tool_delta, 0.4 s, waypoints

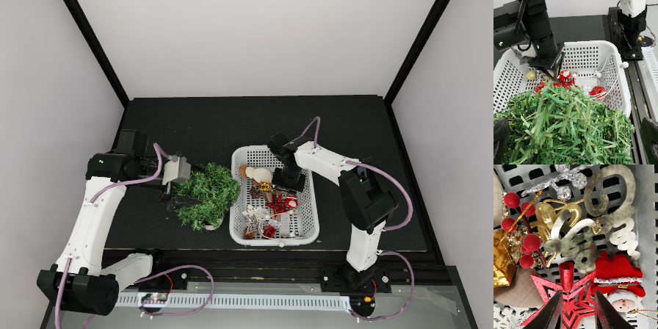R 96 889 449, -10 99 -5, 96 8 -27, 22. L -150 654 358, 89 46 6, 2 10 -100, 93. Camera 941, -3 84 54, 100 4 0

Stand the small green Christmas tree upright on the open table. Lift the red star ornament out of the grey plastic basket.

R499497532503498500499 L491494514502499500500
